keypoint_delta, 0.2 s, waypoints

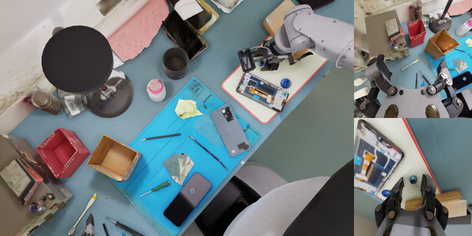R 292 979 364, -17 99 -4, -23 0 97, 46. L -272 763 -138, -38 56 74, 89 1 46, 121. Camera 998, 0 99 17, 100 0 0

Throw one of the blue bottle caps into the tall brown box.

R500504500500500494498501503
